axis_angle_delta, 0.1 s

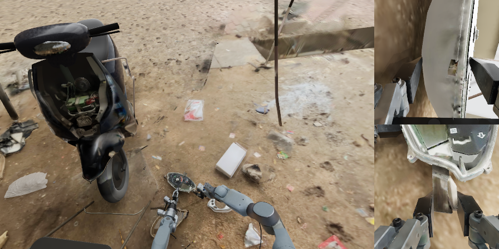R 603 54 63, 32 53 -79, 86 -52 0, 24. L 635 188 65, 93 -24 -29, 28 -8 96, 54. Camera 107 134 1439, 65 -2 -76, -3 -100 0

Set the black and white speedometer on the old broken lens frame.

right position: -0.7 0.2 0.7; rotation: -0.74 0.49 0.46 0.1; gripper: 0.0
left position: -0.4 0.1 0.9; rotation: -0.46 -0.88 -0.11 0.5; gripper: 1.8
